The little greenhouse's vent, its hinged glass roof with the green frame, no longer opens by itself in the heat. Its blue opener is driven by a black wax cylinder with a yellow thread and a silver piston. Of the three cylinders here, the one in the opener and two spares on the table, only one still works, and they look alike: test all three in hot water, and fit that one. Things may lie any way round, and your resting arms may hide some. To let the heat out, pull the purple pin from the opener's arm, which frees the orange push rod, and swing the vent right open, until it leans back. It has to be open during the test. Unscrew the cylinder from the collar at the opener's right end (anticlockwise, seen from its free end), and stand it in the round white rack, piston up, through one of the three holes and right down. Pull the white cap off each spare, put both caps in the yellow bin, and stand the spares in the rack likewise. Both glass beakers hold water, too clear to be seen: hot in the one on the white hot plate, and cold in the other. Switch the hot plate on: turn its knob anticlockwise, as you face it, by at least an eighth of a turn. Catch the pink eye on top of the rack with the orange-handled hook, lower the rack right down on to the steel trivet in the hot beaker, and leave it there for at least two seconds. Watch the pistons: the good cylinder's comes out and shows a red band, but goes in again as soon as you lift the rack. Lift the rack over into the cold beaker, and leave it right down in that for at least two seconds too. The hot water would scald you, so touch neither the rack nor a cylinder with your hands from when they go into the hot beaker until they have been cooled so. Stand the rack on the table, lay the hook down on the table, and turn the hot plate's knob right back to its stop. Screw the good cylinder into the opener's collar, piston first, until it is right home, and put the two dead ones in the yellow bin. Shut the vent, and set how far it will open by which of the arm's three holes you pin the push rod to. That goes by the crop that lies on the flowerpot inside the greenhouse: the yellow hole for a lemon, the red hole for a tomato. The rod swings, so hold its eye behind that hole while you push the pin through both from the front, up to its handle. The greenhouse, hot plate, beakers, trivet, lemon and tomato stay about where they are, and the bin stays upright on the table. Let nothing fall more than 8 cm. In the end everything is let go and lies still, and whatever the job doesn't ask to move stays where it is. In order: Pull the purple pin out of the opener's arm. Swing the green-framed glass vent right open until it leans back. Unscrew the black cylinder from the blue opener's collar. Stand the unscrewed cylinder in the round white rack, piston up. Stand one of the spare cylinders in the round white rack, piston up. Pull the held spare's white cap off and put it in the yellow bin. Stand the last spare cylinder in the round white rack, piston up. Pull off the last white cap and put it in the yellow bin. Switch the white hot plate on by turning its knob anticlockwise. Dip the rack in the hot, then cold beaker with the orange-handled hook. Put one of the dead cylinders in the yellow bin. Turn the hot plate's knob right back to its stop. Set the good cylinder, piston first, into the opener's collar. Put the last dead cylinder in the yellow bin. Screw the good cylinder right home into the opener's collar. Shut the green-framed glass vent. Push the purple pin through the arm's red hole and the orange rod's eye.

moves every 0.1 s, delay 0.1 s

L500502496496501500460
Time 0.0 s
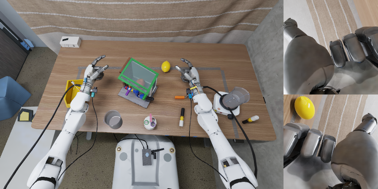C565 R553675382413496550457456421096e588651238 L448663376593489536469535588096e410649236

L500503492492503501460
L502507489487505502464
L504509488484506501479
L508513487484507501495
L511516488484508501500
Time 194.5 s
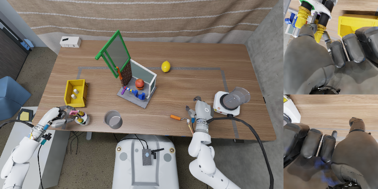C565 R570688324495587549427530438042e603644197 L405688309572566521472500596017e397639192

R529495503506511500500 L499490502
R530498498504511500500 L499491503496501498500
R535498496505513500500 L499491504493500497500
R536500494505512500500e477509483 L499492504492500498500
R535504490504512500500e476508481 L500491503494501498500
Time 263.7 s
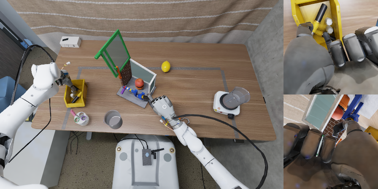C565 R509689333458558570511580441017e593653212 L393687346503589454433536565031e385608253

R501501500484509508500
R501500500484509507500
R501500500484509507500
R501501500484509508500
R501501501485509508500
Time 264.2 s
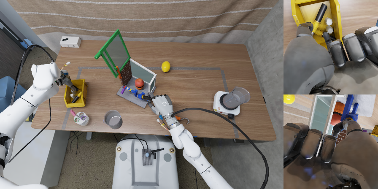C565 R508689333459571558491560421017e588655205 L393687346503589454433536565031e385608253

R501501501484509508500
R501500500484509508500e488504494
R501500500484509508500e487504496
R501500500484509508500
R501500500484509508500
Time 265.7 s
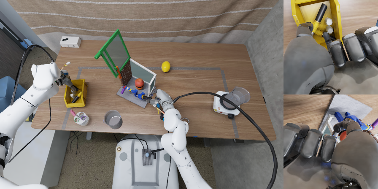C565 R508689333441580513445473421016e563662211 L393687346503589454433536565032e385608253

hold
hold
hold
hold
R500500500500500500516
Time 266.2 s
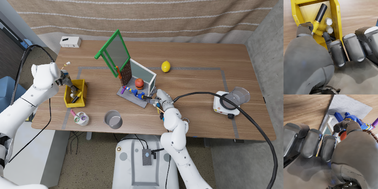C565 R508689334441579513445472421016e562662212 L393687346503589454433536565032e385608253

R500500500500500500516
R500500500500500500507
hold
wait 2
R500500500506497496500
R500500500513493493500
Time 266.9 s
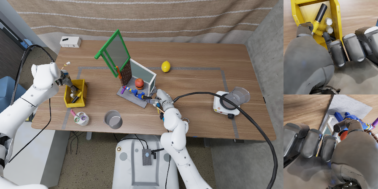C565 R508688334441580514445474421026e563662211 L393687346503589454433536565032e385608253

R500504496515491492500
R502506495515491491500
R503506496514492491500
R502506496514492491500
R502506497515492491500
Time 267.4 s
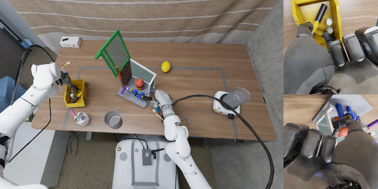C565 R508687334449581529456505410026e571660203 L393687346503589454433536565032e385608253

R502507497515491491500
R502507497514491491500
R502506498514492491500
R502505498515492491500
R501506497515491491500
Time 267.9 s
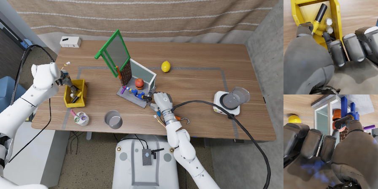C565 R508688334456577546472536411026e581657201 L393687346503589454433536565032e385608253

R501506498515491491500
R501505499515492491500
R500504500515492491500
R500504500515491491500
R501504500515491490500
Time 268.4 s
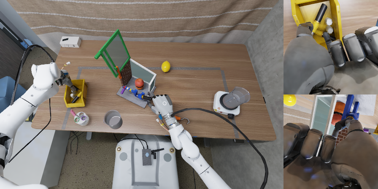C565 R508688333459568561492563423026e588655205 L393687346503589454433536565032e385608253

R501504500515492490500
R500503500508495495481
R500504501502498498481
R501501502500500499495
R502501501500500499495
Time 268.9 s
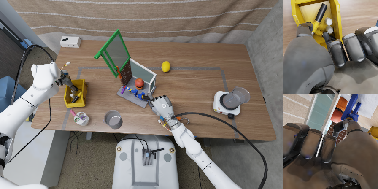C565 R508689333460562567505575434017e591654209 L393687346503589454433536565032e385608253

R501501501500500500495
R501501502493504503504
R501501502487507506500
R501501501484509508500
R501501500484509508500
R501501500484509508500
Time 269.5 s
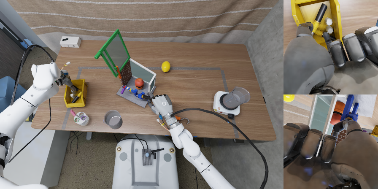C565 R508689334459570559493562422017e589655206 L393687346503589454433536565032e385608253

R501501499484509508500
R501501499483509508500
R501501499483509509500
R501501499484509509500
R501501499484509508500
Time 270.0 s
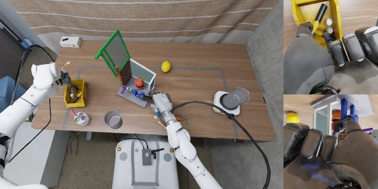C565 R508689334456578544473535410017e581657202 L393687346503589454433536565032e385608253

R501501499484509508500
R501500500484509509500
R500500500484509509500
R500500500484509509500
R500500500484509508500e483505516
